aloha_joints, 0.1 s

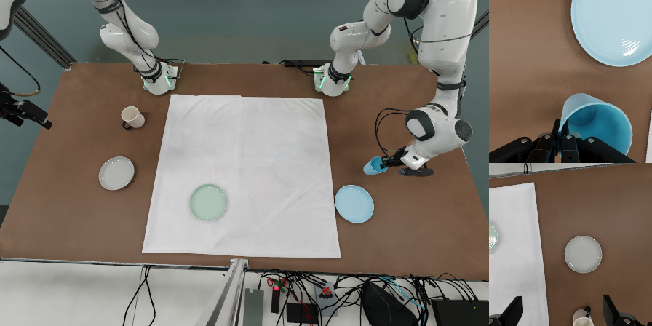R joints 0 1 -7 -82 0 89 0, 570 -591 532, 11 -2 -99, -9 -100 1, 89. L joints 9 16 8 -125 -13 138 26, 530 678 121, 1 -12 -99, 2 -99 12, 6. Camera 861 54 1068, -33 -3 -94, -3 100 -2
[0.150, 0.273, 0.147, -2.181, -0.225, 2.409, 0.450, 0.07, -0.004, 0.013, -0.120, -1.426, -0.003, 1.546, -0.009, 1.00]

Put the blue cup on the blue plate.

[0.125, 0.390, 0.123, -2.008, -0.235, 2.343, 0.392, 0.00, -0.004, 0.013, -0.120, -1.426, -0.003, 1.546, -0.009, 1.00]
